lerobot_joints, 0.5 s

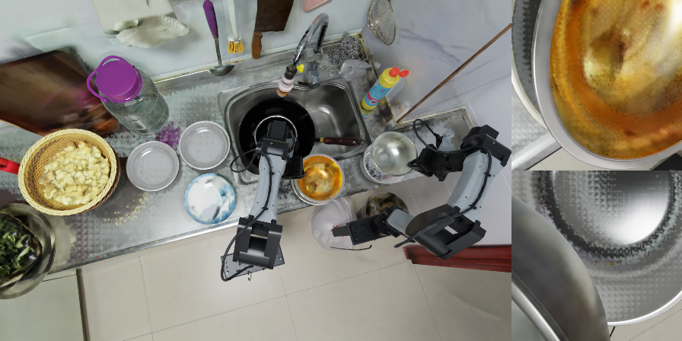R joints -52 74 64 -84 -23 -5, 165 -335 175, 26 29 -92, -69 -61 -39, 3. L joints -26 95 72 -66 30 -8, 232 26 138, -19 -46 -87, -27 -83 49, 46. Camera 56 207 1085, 23 -6 -97, -25 -97 0
{"right_j1.pos": -52.1, "right_j2.pos": 74.4, "right_j3.pos": 64.4, "right_j4.pos": -84.1, "right_j5.pos": -22.7, "right_j6.pos": -4.5, "right_grip.pos": 3, "left_j1.pos": -25.6, "left_j2.pos": 94.7, "left_j3.pos": 72.3, "left_j4.pos": -65.9, "left_j5.pos": 29.6, "left_j6.pos": -7.7, "left_grip.pos": 47}

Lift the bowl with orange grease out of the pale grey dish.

{"right_j1.pos": -55.2, "right_j2.pos": 73.3, "right_j3.pos": 61.2, "right_j4.pos": -81.8, "right_j5.pos": -23.6, "right_j6.pos": -6.3, "right_grip.pos": 0, "left_j1.pos": -26.1, "left_j2.pos": 95.9, "left_j3.pos": 74.1, "left_j4.pos": -65.4, "left_j5.pos": 30.9, "left_j6.pos": -7.2, "left_grip.pos": 47}
